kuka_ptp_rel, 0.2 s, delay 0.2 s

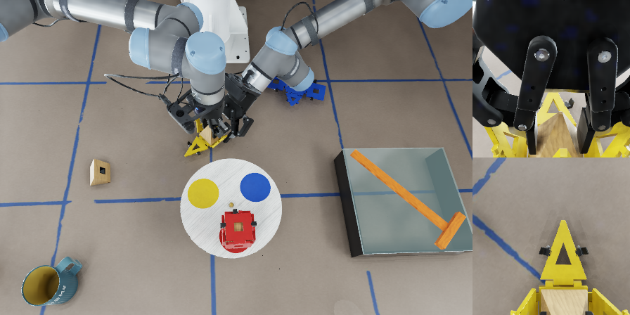R joints 27 -41 82 -92 108 121, 417 -5 64, 0 0 -100, -77 -64 0, 40. L joints -16 -122 -76 -163 -75 -26, 408 4 34, 49 -60 -63, -78 -63 0, 88. Camera 846 8 819, -41 7 -91, 5 100 5

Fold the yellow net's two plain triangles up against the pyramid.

R: PTP_REL {A1 0.66, A2 0.25, A3 2.41, A4 -2.83, A5 0.52, A6 -0.54}
R: GRIP(52.1)
L: GRIP(87.5)
